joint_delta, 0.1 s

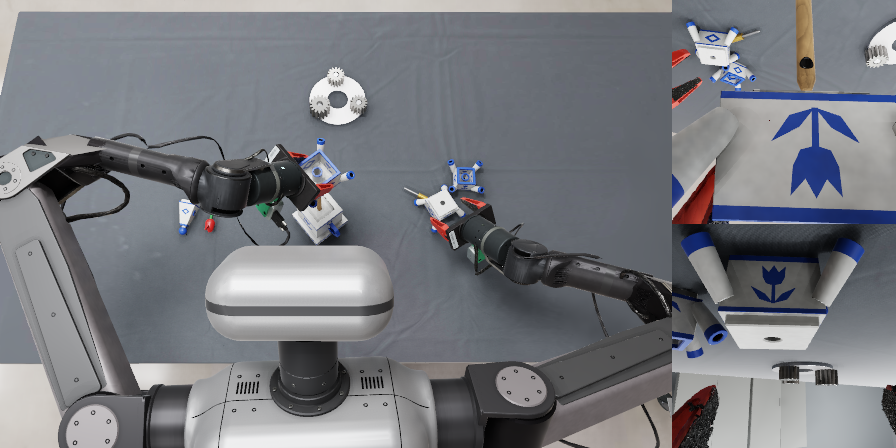R joints 4 107 -45 103 40 61, 394 -286 89, 63 38 -68, -51 86 0, 77. L joints -46 153 -46 34 66 117, 402 -6 290, 42 -53 -74, 79 61 1, 61. Camera 30 -19 1142, 31 -2 -95, -3 -100 1

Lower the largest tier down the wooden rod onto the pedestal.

R499509493506510500501 L502501499501499501458
